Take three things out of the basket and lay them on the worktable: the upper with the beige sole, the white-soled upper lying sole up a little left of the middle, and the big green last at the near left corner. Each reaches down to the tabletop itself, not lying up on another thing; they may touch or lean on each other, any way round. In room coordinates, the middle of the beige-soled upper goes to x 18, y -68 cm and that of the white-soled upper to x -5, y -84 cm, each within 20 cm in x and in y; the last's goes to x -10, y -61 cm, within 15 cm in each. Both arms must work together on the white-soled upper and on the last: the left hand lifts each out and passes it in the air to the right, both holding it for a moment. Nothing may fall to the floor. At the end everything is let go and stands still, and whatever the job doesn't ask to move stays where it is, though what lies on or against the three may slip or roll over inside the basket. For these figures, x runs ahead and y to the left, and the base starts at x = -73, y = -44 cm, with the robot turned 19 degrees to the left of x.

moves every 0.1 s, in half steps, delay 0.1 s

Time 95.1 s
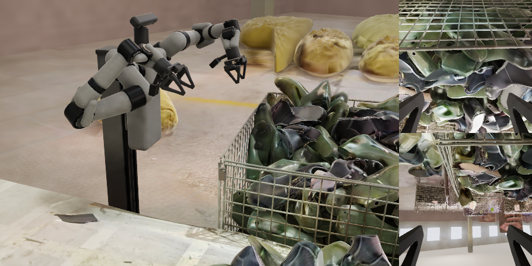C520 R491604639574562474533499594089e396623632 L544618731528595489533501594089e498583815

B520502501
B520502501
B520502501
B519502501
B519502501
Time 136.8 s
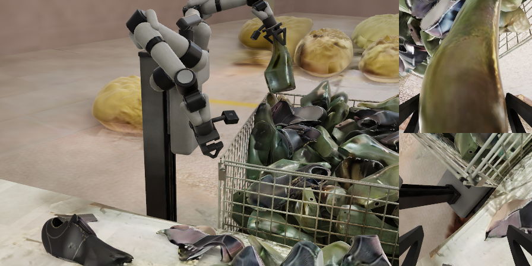C520 R508639597520581555537546419088e453548630 L593590786547588492479520596084e492555804

R550482549515480476500 L485474398506544492490
R552480548515480474500 L485474399503544491490
R550480549516480473500 L487476403503544491490
R548482549517480475500e509510484 L485476404504542492490
R549480547515480476500e511512484 L485476404506542492490
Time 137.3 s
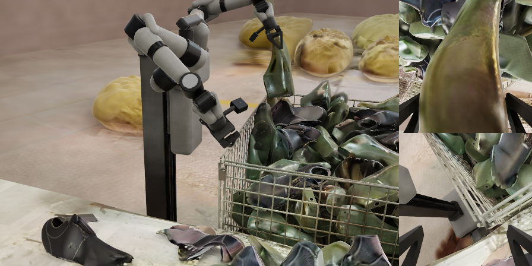C520 R520634608525568569560545434088e452551627 L589591763542588479516516597084e499555805

R547482547513478477500 L483478400504544492490
R547482547515478476500 L482480403504544492490
R550480549517478475500 L480480401504544492490
R549478547515480476500 L480480403504542492490
R549478545515480474500 L477482400502542493490
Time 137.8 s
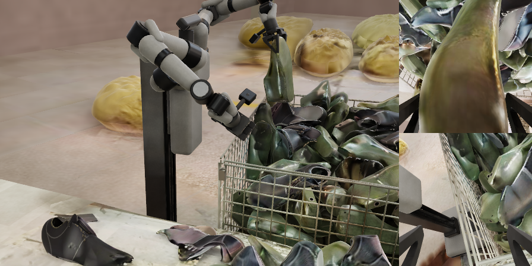C520 R531629619523554581579539452088e454556622 L585590740533589469550511586084e511556804

R549476545515480474500 L472486398500542494490
R549478547516480473500 L467490395499542496490
R550478542515480476500 L463494394499542496490
R549480540515480476500 L460496393499540496490
R547480541515482476500 L461494395497540497490e583520459
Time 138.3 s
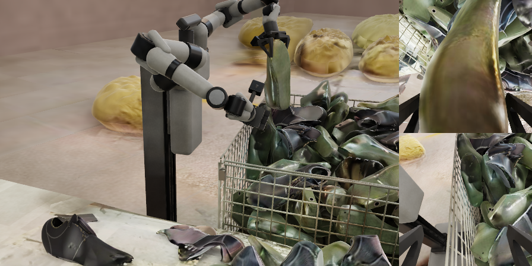C520 R543624630518540590593525471088e458564615 L578591716521589460577510564084e528558798

R546482544517482475500 L461494397499540496490e587522450
R547480541517480475500 L461498395497540499490
R545480540515482476500 L461500401497538499490
R542482539514482478500 L466496404497536497490
R536486532513484481500 L473494418497530497490
